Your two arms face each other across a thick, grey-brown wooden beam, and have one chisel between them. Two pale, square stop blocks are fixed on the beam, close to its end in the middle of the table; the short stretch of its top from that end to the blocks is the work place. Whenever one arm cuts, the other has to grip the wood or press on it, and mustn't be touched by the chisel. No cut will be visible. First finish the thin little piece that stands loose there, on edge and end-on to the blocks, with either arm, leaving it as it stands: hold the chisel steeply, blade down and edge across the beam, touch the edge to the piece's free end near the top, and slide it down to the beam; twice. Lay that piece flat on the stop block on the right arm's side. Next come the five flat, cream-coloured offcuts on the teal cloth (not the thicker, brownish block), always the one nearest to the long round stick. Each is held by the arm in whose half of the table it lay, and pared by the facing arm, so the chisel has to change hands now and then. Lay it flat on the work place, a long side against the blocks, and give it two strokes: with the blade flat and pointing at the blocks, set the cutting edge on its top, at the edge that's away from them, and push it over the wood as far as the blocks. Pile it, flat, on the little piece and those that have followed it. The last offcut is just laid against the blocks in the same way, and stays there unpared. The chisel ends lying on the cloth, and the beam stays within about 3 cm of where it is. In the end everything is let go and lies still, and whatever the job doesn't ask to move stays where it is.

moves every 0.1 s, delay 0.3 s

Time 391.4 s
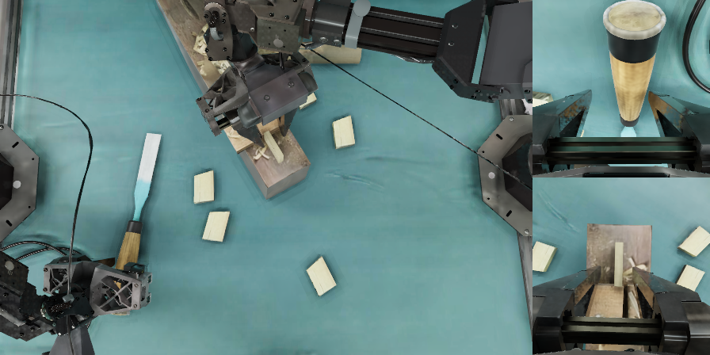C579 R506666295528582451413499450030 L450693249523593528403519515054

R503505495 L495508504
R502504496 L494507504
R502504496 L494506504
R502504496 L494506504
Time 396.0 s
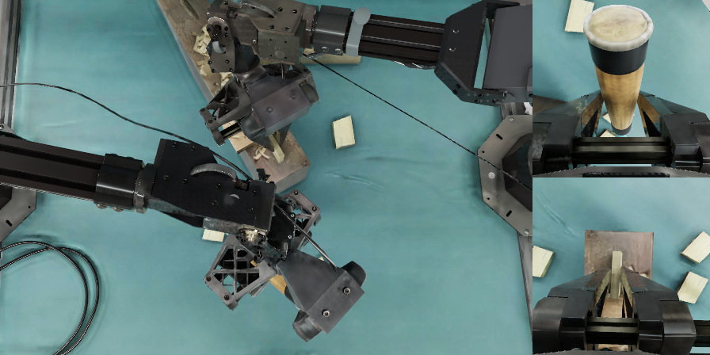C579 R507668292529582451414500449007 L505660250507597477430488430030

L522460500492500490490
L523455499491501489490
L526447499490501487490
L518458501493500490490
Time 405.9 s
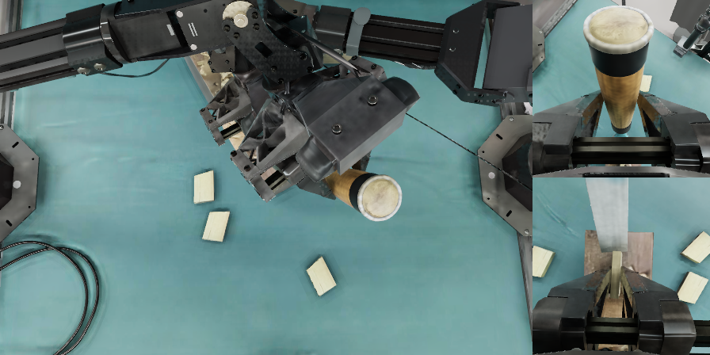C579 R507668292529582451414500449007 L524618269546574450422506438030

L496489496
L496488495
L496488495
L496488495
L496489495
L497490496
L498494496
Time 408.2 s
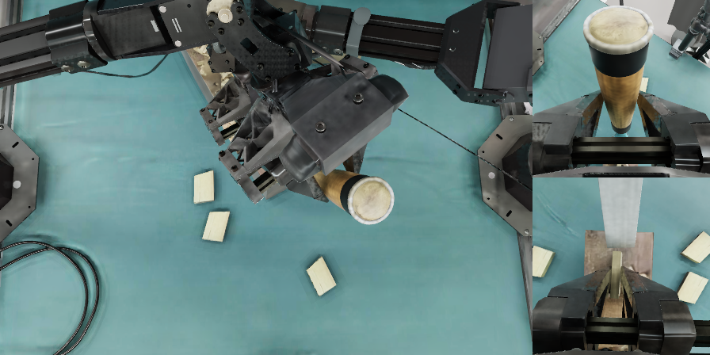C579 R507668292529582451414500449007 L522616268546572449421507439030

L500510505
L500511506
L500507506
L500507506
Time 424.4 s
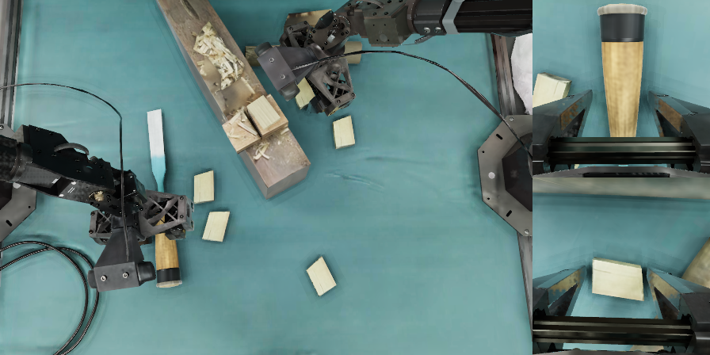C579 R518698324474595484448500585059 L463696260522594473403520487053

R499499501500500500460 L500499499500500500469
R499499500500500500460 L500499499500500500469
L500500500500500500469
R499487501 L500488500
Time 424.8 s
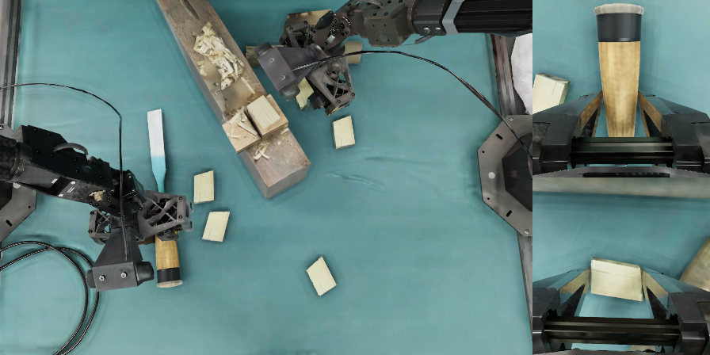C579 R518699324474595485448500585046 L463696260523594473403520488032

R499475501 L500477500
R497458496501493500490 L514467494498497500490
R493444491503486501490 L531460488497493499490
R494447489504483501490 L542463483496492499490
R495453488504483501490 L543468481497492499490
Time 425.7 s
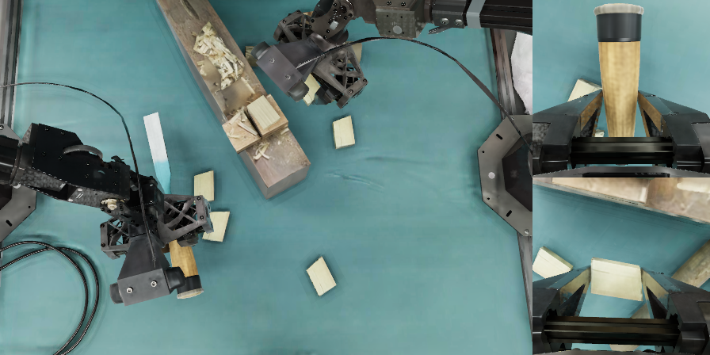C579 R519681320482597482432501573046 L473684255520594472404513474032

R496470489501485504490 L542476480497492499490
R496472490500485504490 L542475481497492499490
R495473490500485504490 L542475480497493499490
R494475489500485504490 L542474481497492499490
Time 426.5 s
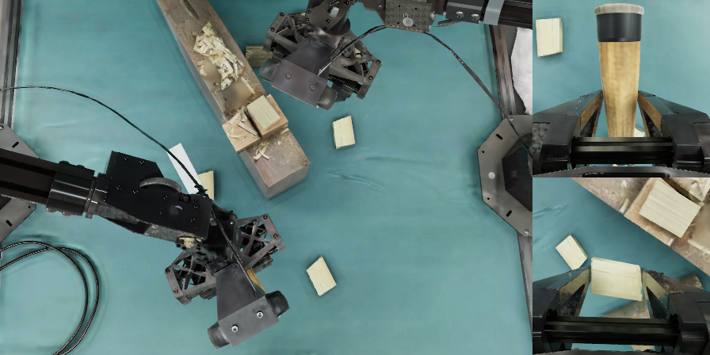C579 R519667312488596476410500543046 L497674245521594472413505451032

R493485489499485504490 L541467484498493497490
R493488488499485503490 L541465486498495496490
R493491488499485502490 L541462489498497495490
R492492488499485501490 L540462490499498494490
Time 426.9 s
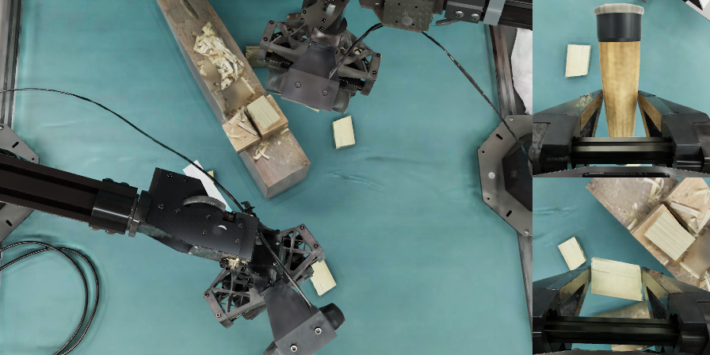C579 R517662309490596473404497526046 L510669240521594473418502442032

R492493488498485501490 L538459494498502492490
R492493487498484501490 L537456496498506490490
R493494489499486502490 L532457499498507491490
R492495487499484501490 L526462497496511490490
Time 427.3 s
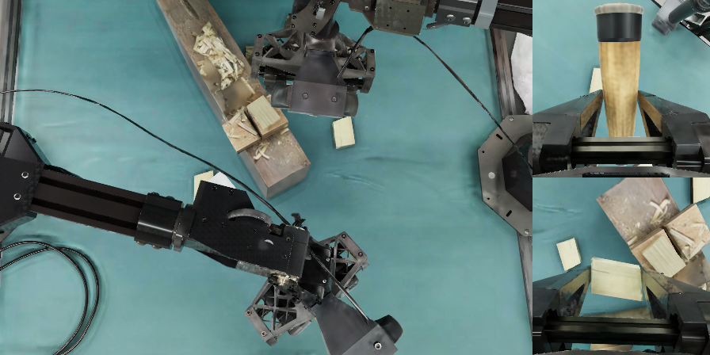C579 R516660305494595470400496508046 L523662237523594473421502439032

R491495485499481501490 L521465493494515488490
R491497484499478500490 L512476494493514489490
R492498483499477500490 L504484498493510491490
R492499484500478499490 L501485500495505493490
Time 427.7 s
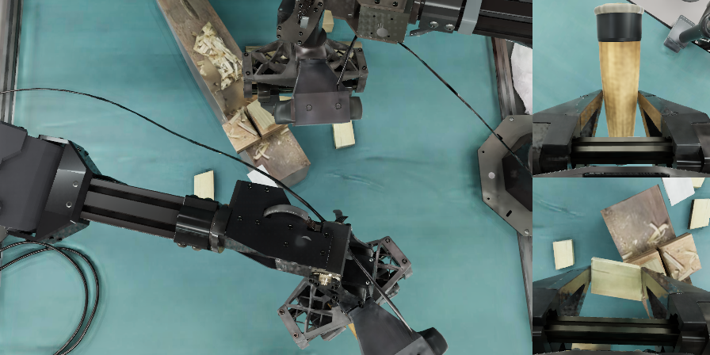C579 R514659301499595468401496489046 L532655235525592469415506448032

R492500484501478498490 L501475501496501493490
R492503484501478498490 L502464500497500492490
R493504486501479498490 L502462499497500492490
R495502491501486498490 L502461499498500492490
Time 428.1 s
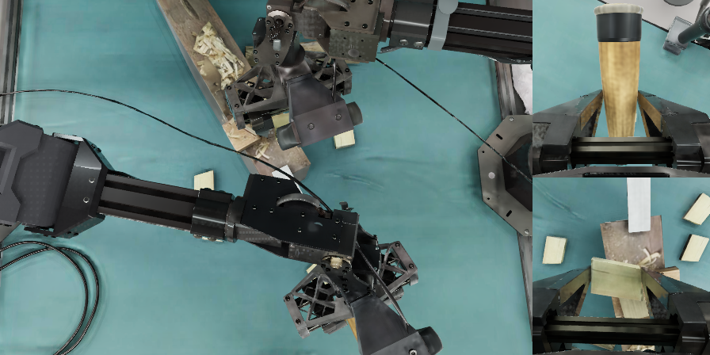C579 R511660295510594469408497462046 L534660234523590462410505457032

R497503496501492499490 L502461499498500492490
R497504500501496500490 L502469499498501493490
R497505501500497500490 L502480499499500495490
R496505500500497501490 L502489500
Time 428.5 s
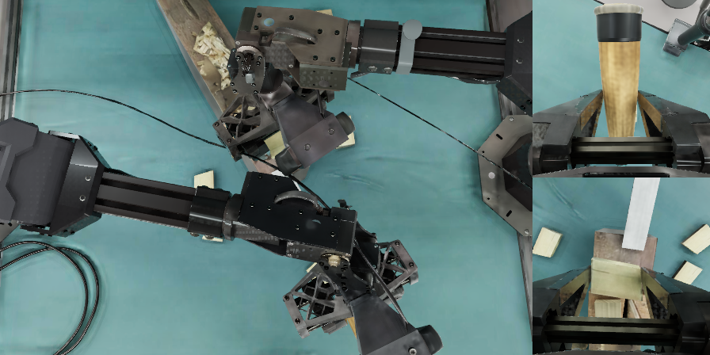C579 R510662291519594473418500443046 L534657234525589461410507457032

R496505500500497501490 L501495501
R496504500501497501490
R497503500
R498499499
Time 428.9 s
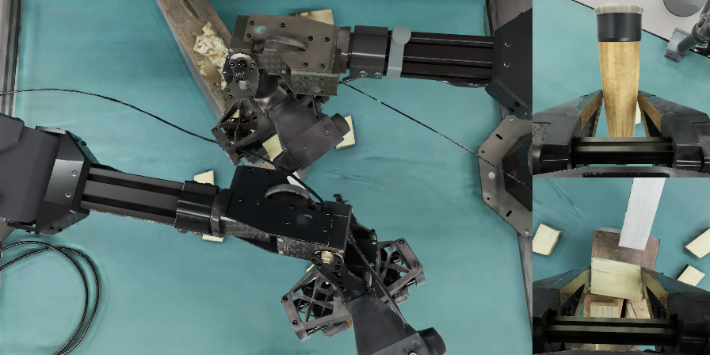C579 R509665291521594473420501440046 L534651234529587460410510457032

R498498499
R498497499
R498497500
R499497500
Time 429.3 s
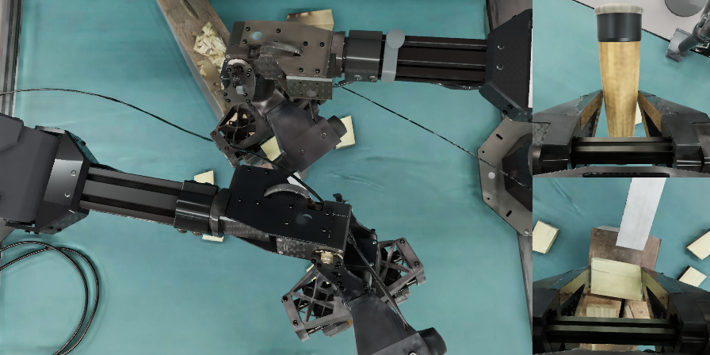C579 R509667291522594474421502439046 L534651234530587460410511457032

R499497500
R499498499
R500498499
hold
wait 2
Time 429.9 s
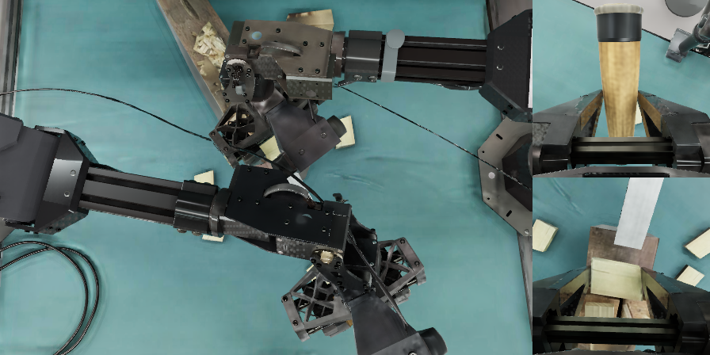C579 R508666291521594475421501438046 L534651234530587460410511457032

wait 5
R501506500
R501514501499499501490
R502518501
R502517501
R502513502
R501510502
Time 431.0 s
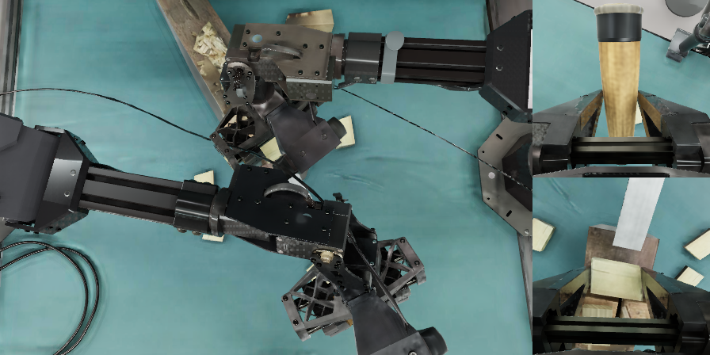C579 R508668291520595475422500437046 L534651234530587460410511457032

R501509504
R500509506
R498508509 L496504503500503504490
R497508510 L493508507500505507490
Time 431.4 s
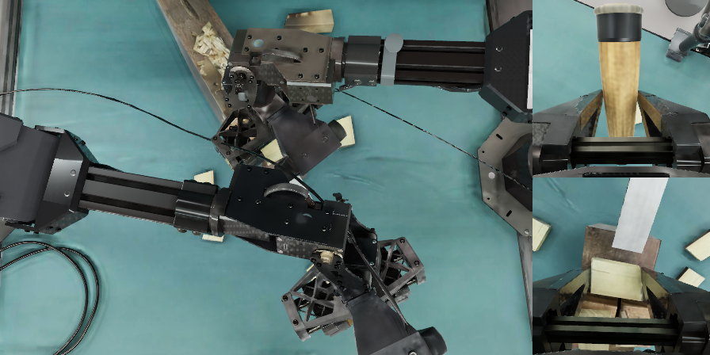C579 R508670291519595475423499437046 L534651234530587460410511457032

R497506511 L494509508500505508490
R497505510 L496518508500503508490
R498505508 L497521507500503507490
R498506507 L497521505500503506490
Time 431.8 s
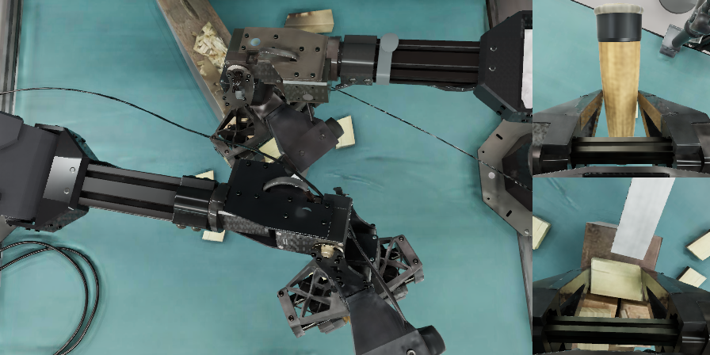C579 R507671291520595474423499436046 L532649235527587459409509460032

R498506508 L497522504501503507490
R499506507 L498522503500502506490
R500506505 L499522504500501504490
R500506505 L500521502
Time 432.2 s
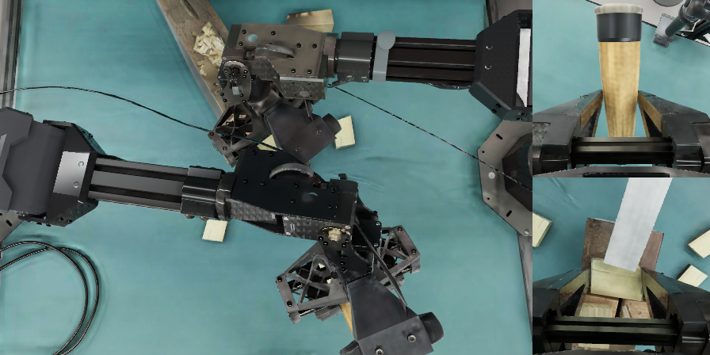C579 R507671292521594474423499436046 L530650238520589459407503463032

R500506505 L500517502
R500506505 L499510500
R500506505 L500507500
R500506505 L500506500
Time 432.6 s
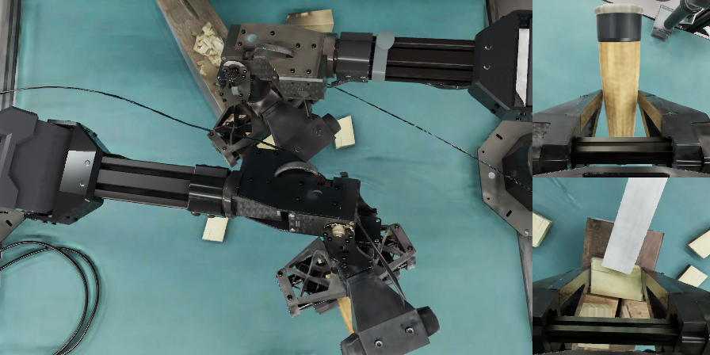C579 R507671292521594474423500436046 L530655239517590459407501464032

R500506505 L500506500
R500506505 L500506500
R501505505 L500505500
R501504505 L500505500
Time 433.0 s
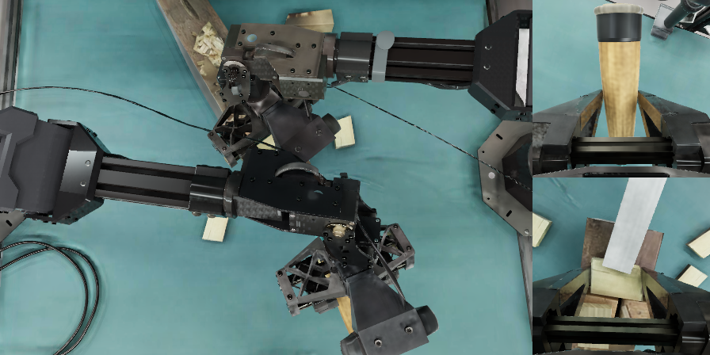C579 R507671292521594474423499436046 L530655239516590459407501464032

R501503505 L500505500
R501503505 L500505500
R501502504 L500505500
R501502504 L500504500
R501501504 L500503500
R501501504 L500502500
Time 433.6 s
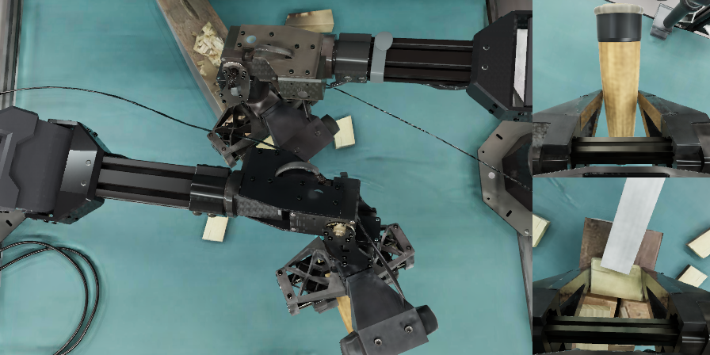C579 R507672292521594474423499437046 L530656239516590459407500464032

R501501504
R501501504
R501501504
R501501504 L500502500
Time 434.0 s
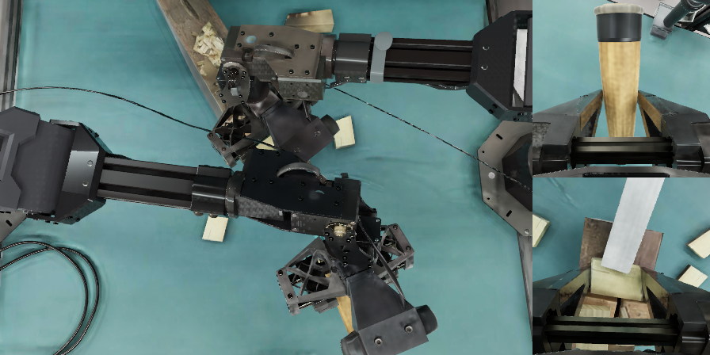C579 R507672292521594474423499437046 L530656239516590459407500464032

R501501504 L499504500
R501501504 L498505500
R501501504 L497503500
R501501504 L497499499
R501501504 L497495499
R501501504 L498490499
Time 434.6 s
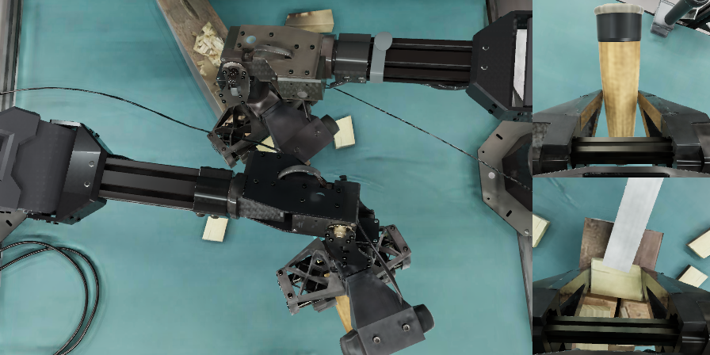C579 R507672292521594474423499437046 L530659239515590459407499464032

R501501504 L498485499
R501501504 L499482499499500497490
R501501503 L499482499499500497490
R501501503 L499482498499500497490
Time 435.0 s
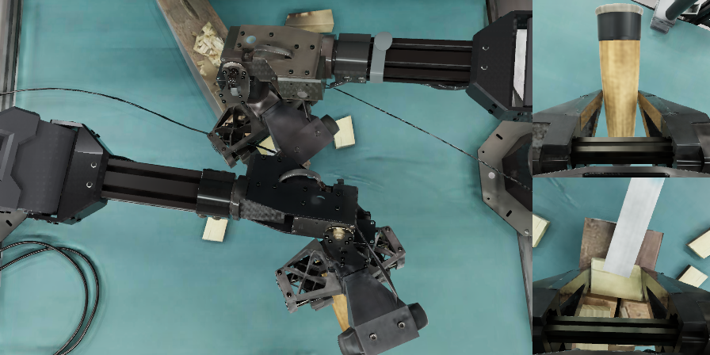C579 R507672292521594474423499437046 L529664239513590459407497464032

R501501503 L499483498500500497490
R500501503 L499486498
R501501503 L499491499
R501501504 L499497499
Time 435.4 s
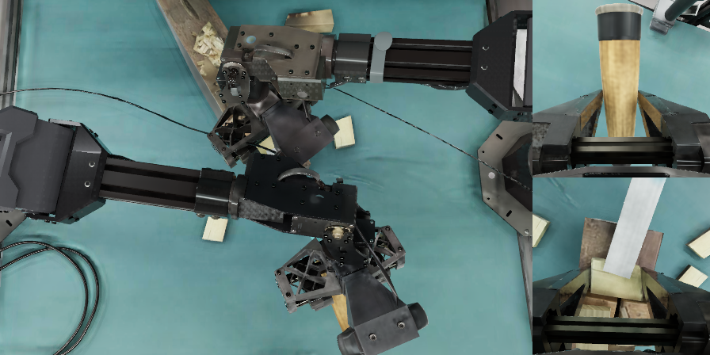C579 R507672292521594474423499437046 L529663239514590459407498464032

R501501504
R501501503
R501501503
R501501503
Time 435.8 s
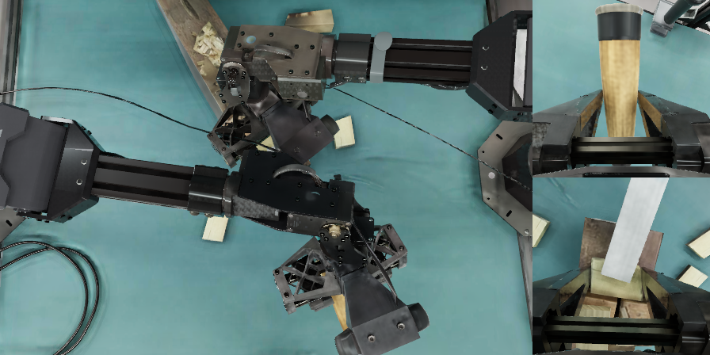C579 R507672292521594474423499437046 L529660239516590459407500464032

R501501503
R501501503
R500501504
R501501503
R501501503 L501498500498500499490
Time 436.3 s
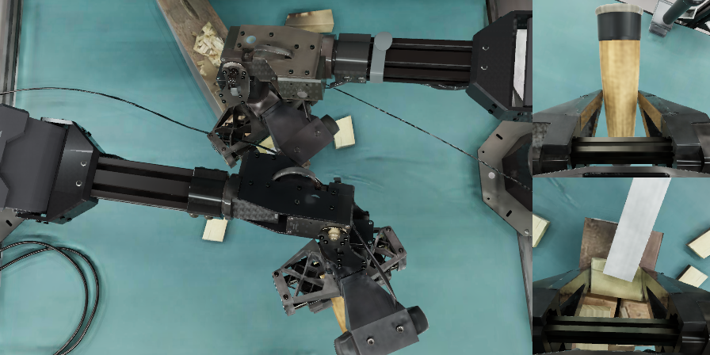C579 R507672292521594474423499437046 L529660239515590459407500464032

R501501503 L502498500497500500490
R501501503 L503498501496500500490
R500501504 L504498503495499499490
R501501503 L506498505495498499490
R501501503 L506499506495498499490
R501501503 L504500506497499500490
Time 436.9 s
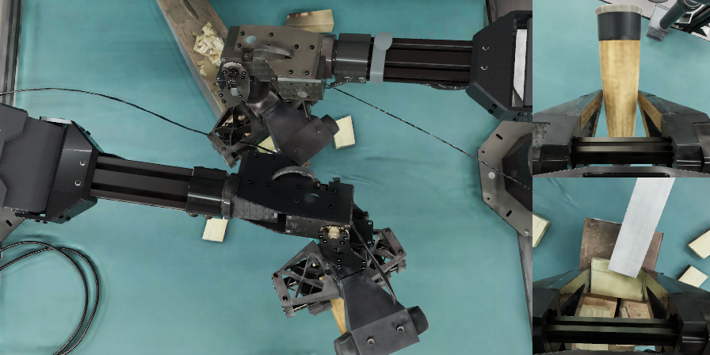C579 R507672292521594474423499437046 L529659238515589456407498464032

R501501504 L502503504
R501501503 L501505502
R501501504 L502505502
R500501504 L501506503
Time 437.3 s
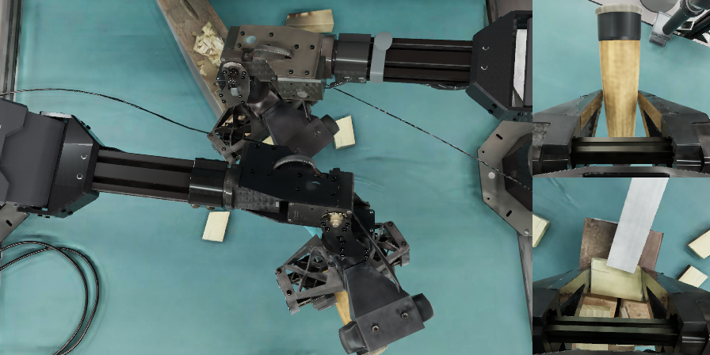C579 R507672292521594474423499437046 L530658239517587453407498463032

R501501503 L502506503
R501501504 L501507503
R501501503 L501506502
R501501503 L501506503
R500501503 L501505503
R500501503 L501505503
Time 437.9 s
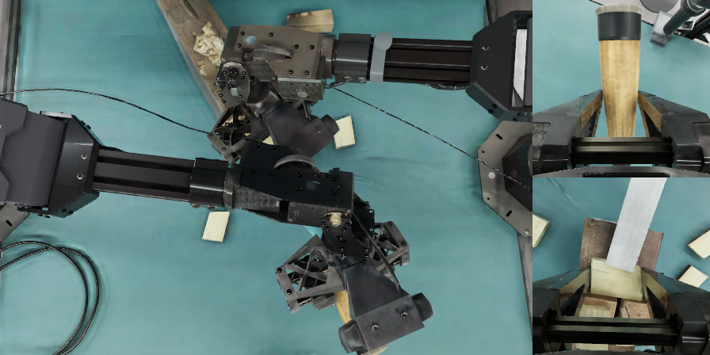C579 R507672292521594474423499437046 L530659239517587453407498463032

R501501504 L501504502
R501501504 L501503502
R501501503 L501503501
R501501503 L501503500
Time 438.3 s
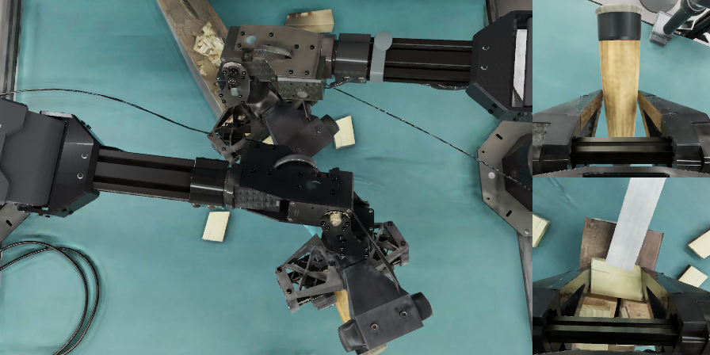C579 R507672292521594474423499437046 L530659239517586453407498463032

R501501504 L501503500
R501501504 L500503499
R500501503 L500502499
R501501503 L501503500
R501501503 L501503500
R501501504 L501502500
R501501504
R501501503
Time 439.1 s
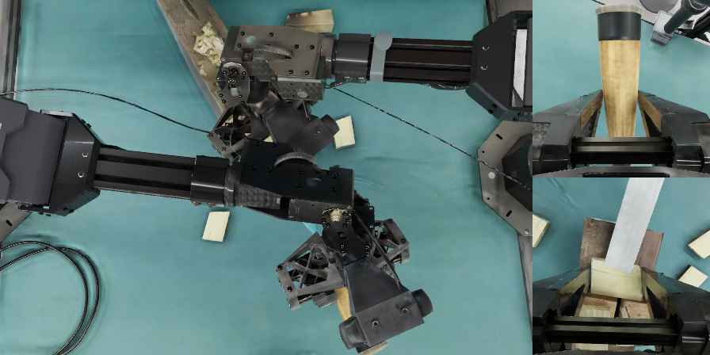C579 R507672292521594474423499437046 L530659239517586452407498463032

R500501504
R500501503 L499501502499499500490
R501501503 L499502504499499501490
R501501504 L498501507499498502490
R501501504 L498501510499498503490
R500501503 L498501508499498502490
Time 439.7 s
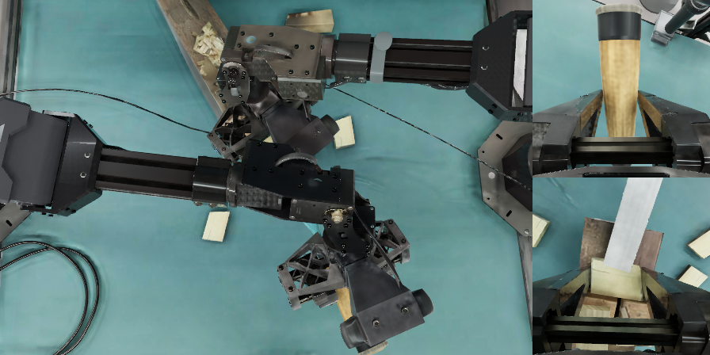C579 R507672292521594474423499436046 L531660239517586452407497463032

R501501504 L499501508499498502490
R501501504 L499501508499497502490
R500501503 L498501507499498502490
R501501503 L499501508499497502490
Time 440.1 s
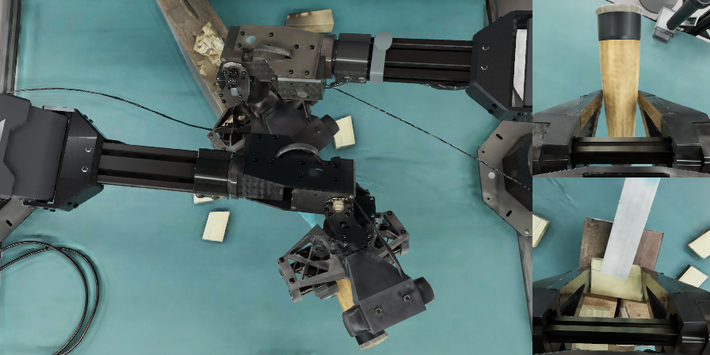C579 R507672292521594474423499436046 L531660242517586452408496461032

R501501504 L500501509499496502490
R500501503 L501502509499495502490
R501501503 L500502507500496502490
R501501503 L500502507500496501490
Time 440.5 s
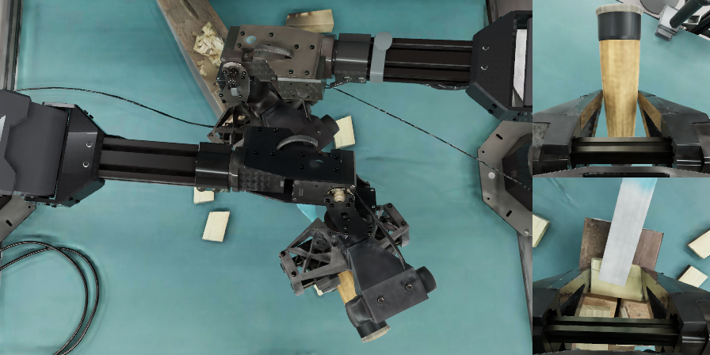C579 R507672292521594474423499436046 L531660244517586451409495459032

R501501504 L501502508500496501490
R501501504 L502501510500496501490
R501501504 L501500510500496501490
R501501503 L500500507
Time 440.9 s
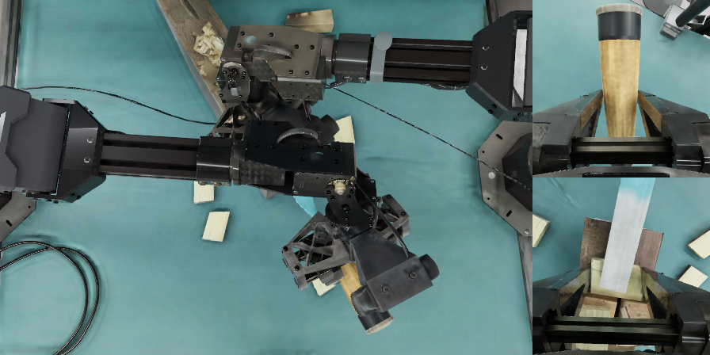C579 R507672292521594474423499436046 L532661246518586452411494456032

R500501503 L499500503
R500501503 L498500501
R501501503 L498500501
R501501504 L498500501
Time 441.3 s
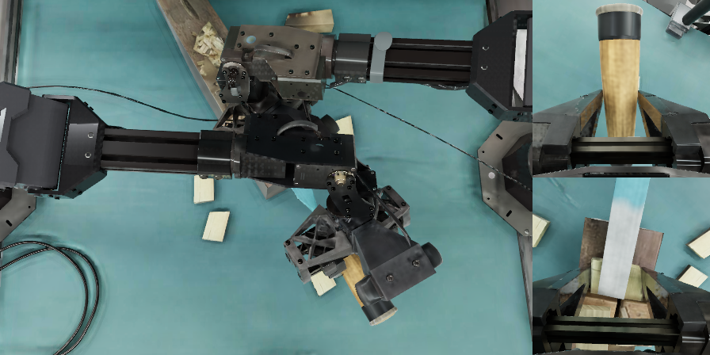C579 R507672292521594474423499436046 L533661248520585452412494453032

R500501504 L498499500
R500501503 L498497500
R501501503 L498497501
R501501503 L498497501
R501501503 L500495502
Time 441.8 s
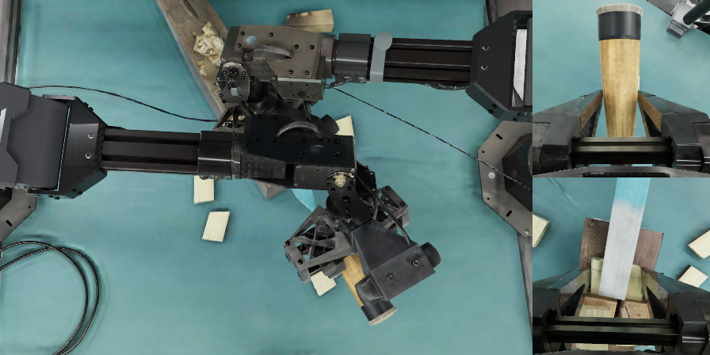C579 R507672292521594474423499436046 L533662248519586452412493453032

R500501503 L500495502
R500501503 L500495502
R501501504 L500495502
R501501504 L500497502
R501501503 L501499502
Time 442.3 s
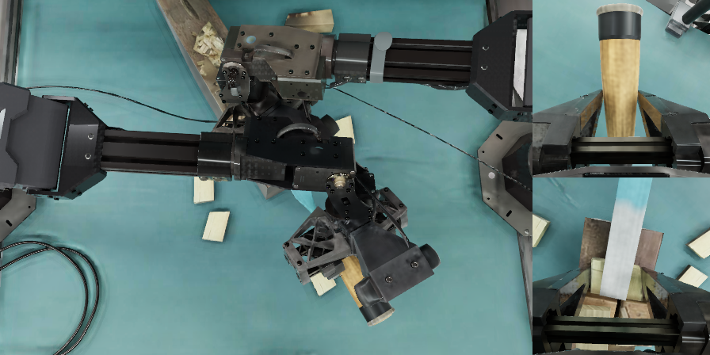C579 R507672292521594474423499436046 L532662248519586452412493453032

R500501503
R500501503
R501501504 L501495497499501499490
R501501504 L500490494499503499490
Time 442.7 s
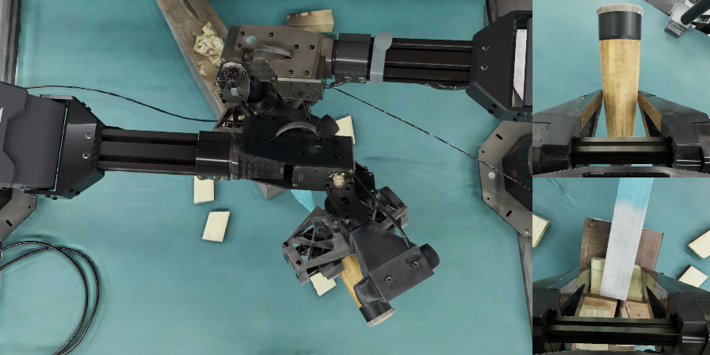C579 R507672292521594474423499436046 L532661248519586452412493453032

R500501503 L499488488498505498490
R501501503 L498490484497506498490
R501501504 L498494483497505498490
R500501503 L498494481498506497490
R501501503 L498494480498506497490
R501501503 L498493479498507497490
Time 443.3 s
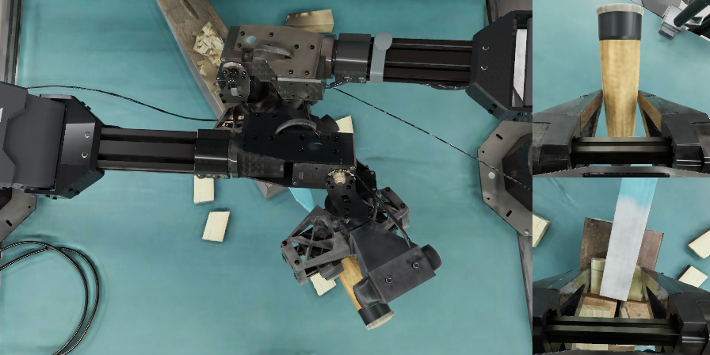C579 R507672292521594474423499436046 L531658247518585450411492455032

R500501504 L497493478498507497490
R500501503 L498494480498506497490
R501501503 L498498481499505498490
R501501503 L498499483499505498490
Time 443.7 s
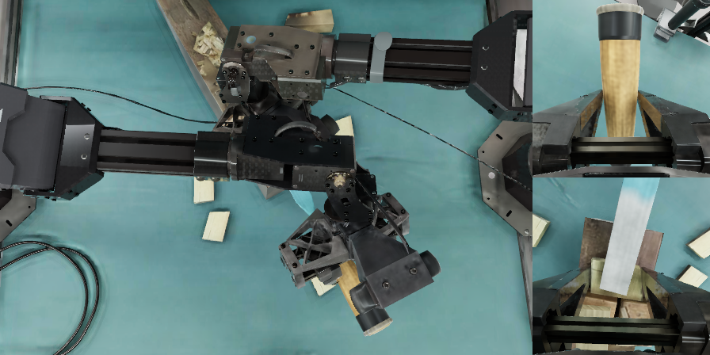C579 R507672292521594474423499436046 L531657245517584449410492458032

R501501503 L498499485499505498490
R500501503 L499499486499504498490
R500501503 L499499487499504498490
R501501503 L499499487499504498490
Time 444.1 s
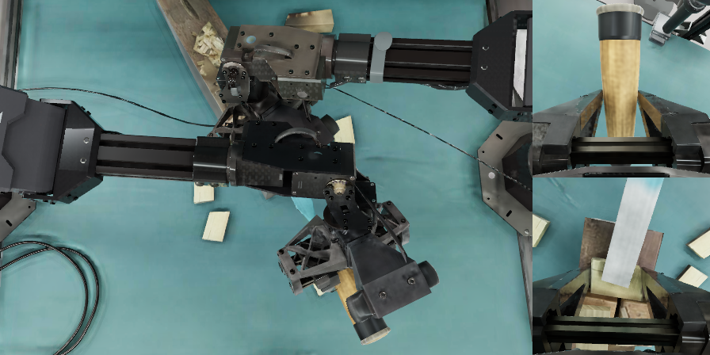C579 R507672292521594474423499436046 L530657243516584448409493460032

R501501504 L499499487499503499490
R501501504 L499500489
R500501503 L500500492
R501501503 L501501497
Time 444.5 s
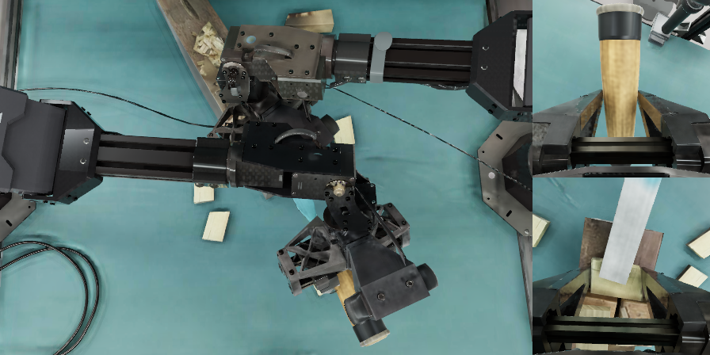C579 R507672292521594474423499436046 L530657242516584448408493462032

R501501503 L501501500
R500501503 L501503501
R500501503 L501504502
R501501504 L501504502
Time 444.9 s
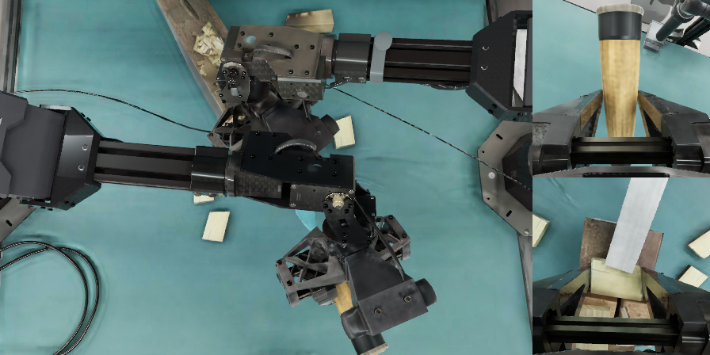C579 R507672292521594474423499436046 L530656239516583447407494464032

R501501503 L500504502
R500501503 L500504502
R500501503 L501504502
R501501503 L501504502
R501501504 L500503502
R500501504 L500502501
R500501503
R501501503
R501501503
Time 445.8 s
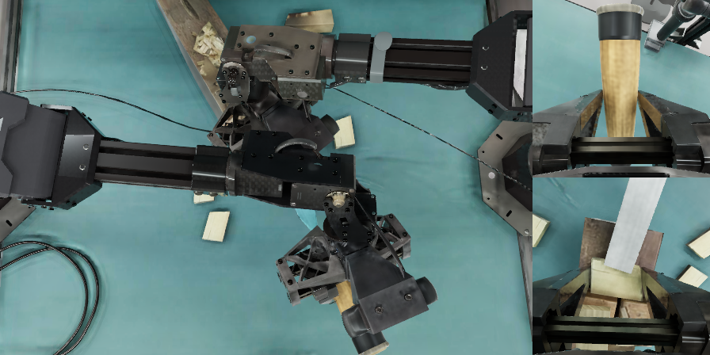C579 R507672292521594474423499436046 L530656240516583447407494463032

R500501503 L499503499
R500501503 L498506499500501500490
R501501503 L497507499
R501501503 L496505498500502501490
R500501503 L496502498
R500501503 L495501498
R501501504 L498501500
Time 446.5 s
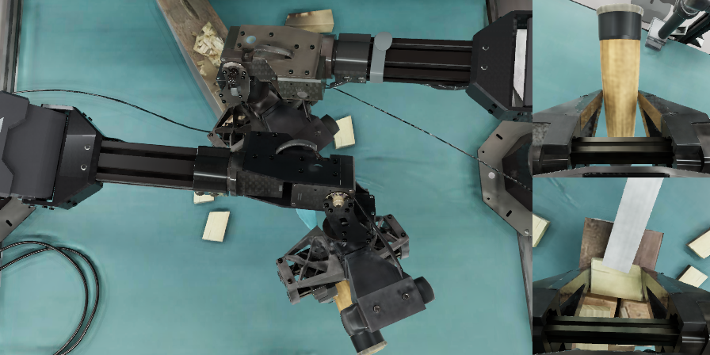C579 R507672292521594474423499436046 L530658240515583447407494464032

R501501503 L500499503500498501490
R500501503 L501499504
R501501503 L502499506500497501490
R501501503 L503499508500496500490
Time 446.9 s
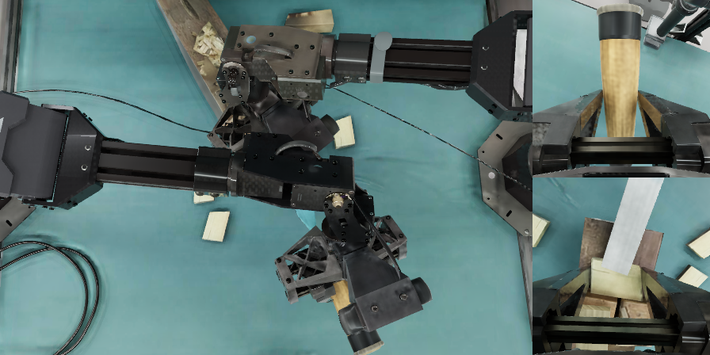C579 R507672292521594474423499436046 L529659240514583447407493465032

R500501503 L504499509500496500490
R500501503 L503499507500496500490
R501501504 L503500507500496501490
R501501503 L502500507501496501490
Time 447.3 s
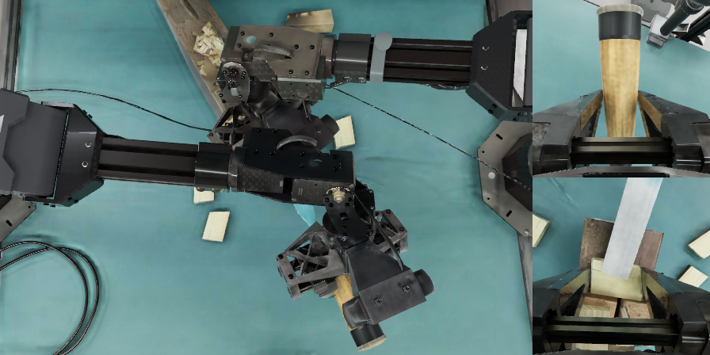C579 R507672292521594474423499436046 L530659241516583447408493462032

R501501503 L503500508501496501490
R500501504 L503500506
R500501503 L503501507501497500490
R501501503 L504499507500496500490
